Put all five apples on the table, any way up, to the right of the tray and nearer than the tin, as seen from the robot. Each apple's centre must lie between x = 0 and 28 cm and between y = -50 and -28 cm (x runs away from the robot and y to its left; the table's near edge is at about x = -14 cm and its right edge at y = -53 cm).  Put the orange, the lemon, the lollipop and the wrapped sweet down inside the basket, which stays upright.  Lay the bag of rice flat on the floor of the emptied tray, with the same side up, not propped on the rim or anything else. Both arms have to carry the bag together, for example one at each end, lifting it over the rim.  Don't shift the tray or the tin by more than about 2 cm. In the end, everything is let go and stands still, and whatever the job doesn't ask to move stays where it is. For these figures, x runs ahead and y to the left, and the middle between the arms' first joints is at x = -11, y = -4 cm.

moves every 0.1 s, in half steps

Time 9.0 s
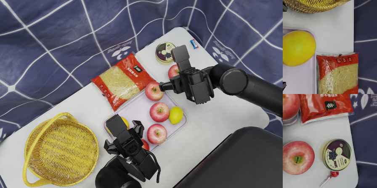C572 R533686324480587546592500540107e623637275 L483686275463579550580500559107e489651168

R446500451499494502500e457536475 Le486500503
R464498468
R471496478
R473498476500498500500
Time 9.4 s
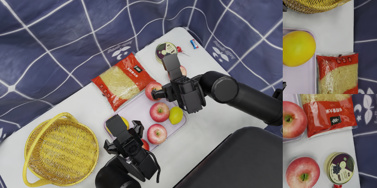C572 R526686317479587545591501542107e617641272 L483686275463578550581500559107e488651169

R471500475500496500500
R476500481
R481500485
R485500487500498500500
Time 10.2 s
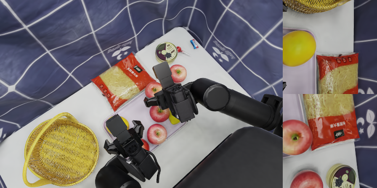C572 R519686311478586545590500544107e612644270 L483686275463579550581500559107e488651169

R493498495e489508485
R495500497
hold
hold
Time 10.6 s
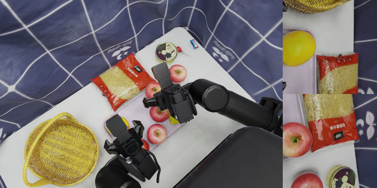C572 R518686311477586545590501544107e610645268 L483686275463579550581500559107e487651169

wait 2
R495524511498498499500 L490524515
R489550524 L481548531
R488560531 L478558536497498501500
R489560526 L480560532
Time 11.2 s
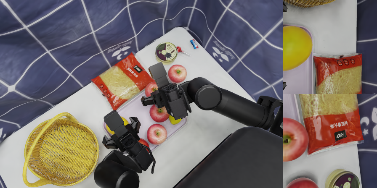C572 R517696315477587544589500545107e609646270 L479695281463579549580500560107e486652173

R489560524 L481562531e476502525
R492536512e485506494 L487538515e474500513
R498510503498500499460e491506492 L495512504500502500460
R498498499500500500460 L502500501500500500460
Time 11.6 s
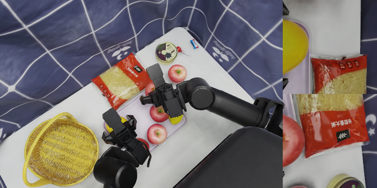C572 R515702317478587544589500545089e606647270 L477702284463579549580500560091e482652175

R501500503500500500462 L502498501500500500461
R500500500500500500481 L502498501500500500479
R500454500500500500484 L502452501500500500479e485498504
R500406500500500500485 L502406501500500500479e488500511
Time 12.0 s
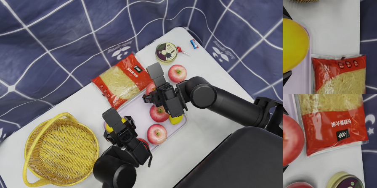C572 R516696316479588543589499545077e607647270 L478696283463580548580501560081e481652175

R510418510502500504485 L484408489
R525456513 L471436468
R540478508e526494487 L464454451
R528484505e513498485 L477470467
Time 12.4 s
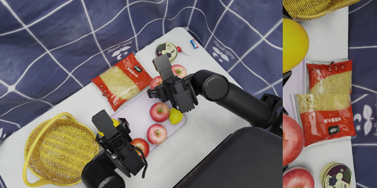C572 R521687318477587544589500546077e610645270 L473683277463579549580500560081e478650171

R524484504 L478472468
R528482502 L479468464e509494470
R530482506 L475466466e512494472
R525486505 L480472472
